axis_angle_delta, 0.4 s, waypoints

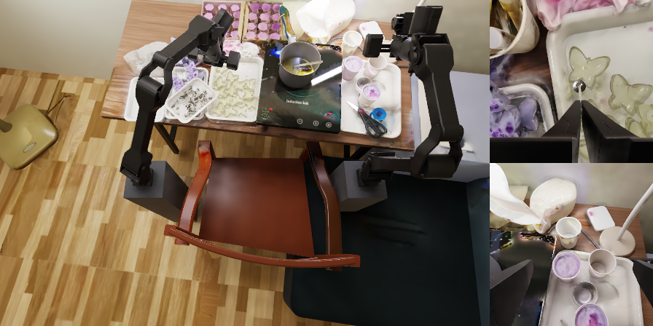R 352 -400 288, 76 -2 -65, -1 -100 1, 86. L 433 148 78, 23 -1 -97, -24 -97 -4, 0. Camera -269 28 993, 32 1 -95, 0 -100 -1

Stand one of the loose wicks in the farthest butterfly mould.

right position: 0.0 0.0 0.0; rotation: -0.30 -0.91 -0.30 0.1
left position: 1.5 -1.1 -1.4; rotation: -0.91 -0.37 0.19 0.2
